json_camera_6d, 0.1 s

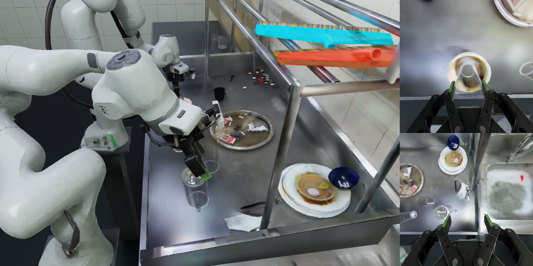R 14 85 701, 47 65 60, 15 61 -78, 87. L -124 -200 1481, 9 78 62, 13 61 -78, 71. Camera 850, 1 -79 -61
{"right": {"position": [0.014, 0.085, 0.701], "rotation": [0.871, -0.456, -0.186, 0.151, 0.607, -0.780], "gripper": 0.087}, "left": {"position": [-0.124, -0.200, 1.481], "rotation": [0.987, -0.156, 0.044, 0.131, 0.611, -0.781], "gripper": 0.071}}

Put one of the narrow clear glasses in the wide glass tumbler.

{"right": {"position": [0.014, 0.084, 0.701], "rotation": [0.869, -0.459, -0.186, 0.153, 0.606, -0.780], "gripper": 0.087}, "left": {"position": [-0.126, -0.204, 1.477], "rotation": [0.987, -0.156, 0.044, 0.131, 0.610, -0.781], "gripper": 0.031}}
